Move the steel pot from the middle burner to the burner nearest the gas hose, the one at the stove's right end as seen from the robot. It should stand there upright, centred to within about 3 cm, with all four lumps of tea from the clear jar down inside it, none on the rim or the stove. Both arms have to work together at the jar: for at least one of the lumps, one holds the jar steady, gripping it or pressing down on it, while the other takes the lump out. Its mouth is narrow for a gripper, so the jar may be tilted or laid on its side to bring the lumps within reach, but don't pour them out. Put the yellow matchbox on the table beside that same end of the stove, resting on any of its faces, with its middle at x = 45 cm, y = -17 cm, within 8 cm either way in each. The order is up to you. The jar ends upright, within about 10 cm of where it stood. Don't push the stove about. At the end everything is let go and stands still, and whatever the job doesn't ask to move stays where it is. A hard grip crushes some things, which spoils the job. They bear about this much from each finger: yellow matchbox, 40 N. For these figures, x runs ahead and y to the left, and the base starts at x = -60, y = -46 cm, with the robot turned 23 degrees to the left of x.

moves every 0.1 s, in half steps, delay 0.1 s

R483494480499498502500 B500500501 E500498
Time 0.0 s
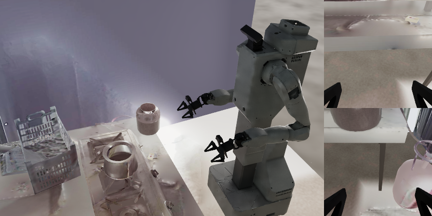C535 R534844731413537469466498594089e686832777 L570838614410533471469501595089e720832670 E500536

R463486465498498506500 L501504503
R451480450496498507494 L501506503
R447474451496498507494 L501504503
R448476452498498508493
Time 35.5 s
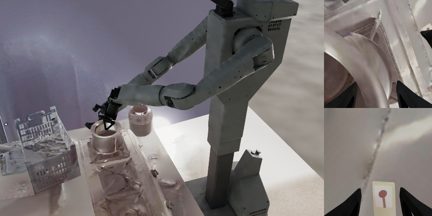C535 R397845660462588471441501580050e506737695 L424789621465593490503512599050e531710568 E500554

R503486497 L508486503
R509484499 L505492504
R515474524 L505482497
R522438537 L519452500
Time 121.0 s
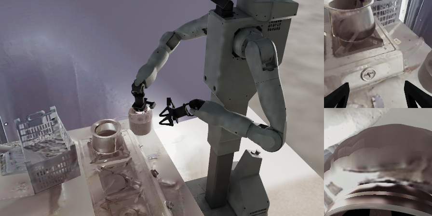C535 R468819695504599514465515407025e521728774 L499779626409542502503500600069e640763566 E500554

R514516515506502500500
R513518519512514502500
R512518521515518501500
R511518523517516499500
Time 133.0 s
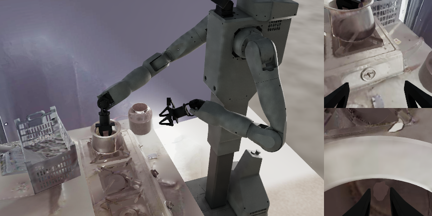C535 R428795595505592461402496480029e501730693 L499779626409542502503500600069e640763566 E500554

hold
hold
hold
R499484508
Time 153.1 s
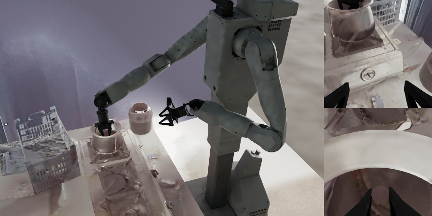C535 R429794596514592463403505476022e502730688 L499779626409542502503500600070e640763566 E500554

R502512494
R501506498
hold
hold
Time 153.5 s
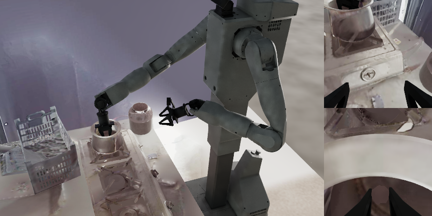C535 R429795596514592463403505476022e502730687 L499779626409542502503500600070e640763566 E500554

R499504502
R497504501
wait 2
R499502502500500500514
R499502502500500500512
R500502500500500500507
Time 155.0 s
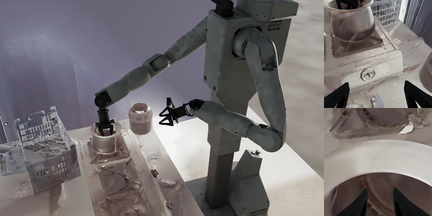C535 R430791597515592463404506474033e501730690 L499779626409542502503500600070e640763566 E500554

R476418547
R476414547
R480412546
R487422553
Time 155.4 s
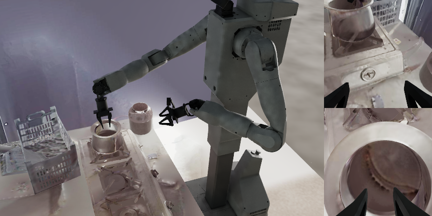C535 R428776605516592463404506474033e498727701 L499779626409542502503500600070e640763566 E500554

R491434558
R494448555
R496460551
R497478528
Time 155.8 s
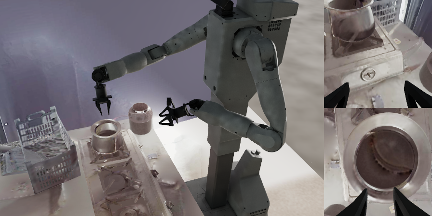C535 R427763615515592463403505475033e495725711 L499779626409542502503500600070e640763566 E500554

R499492510e492490516
Re494492506
hold
R496496501
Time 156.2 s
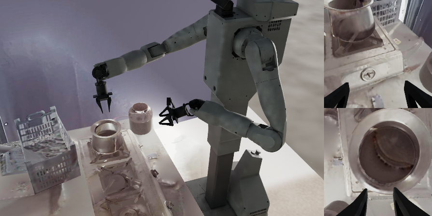C535 R427762617516592463404506474033e494723715 L499779626409542502503500600070e640763566 E500554

hold
hold
hold
hold
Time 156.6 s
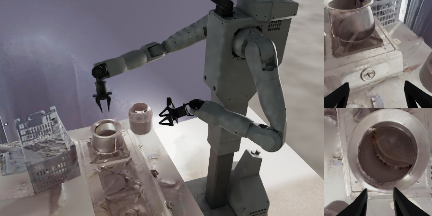C535 R427761618515592463403506475033e494723715 L499779626409542502503500600070e640763566 E500554

hold
hold
hold
hold
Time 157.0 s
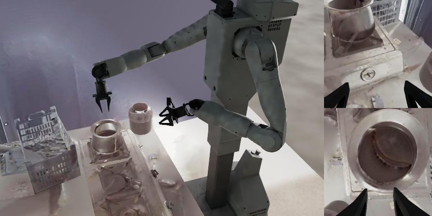C535 R426761617515592463403505475033e494723715 L499779626409542502503500600070e640763566 E500554

hold
hold
hold
hold
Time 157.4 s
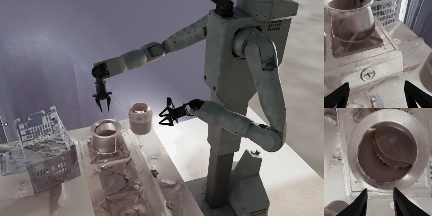C535 R426761618515592463403505475033e494723715 L499779626409542502503500600070e640763566 E500554

hold
hold
hold
hold
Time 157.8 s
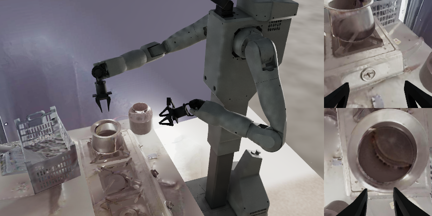C535 R426761618515592463403505475033e494723715 L499779626409542502503500600070e640763566 E500554

done
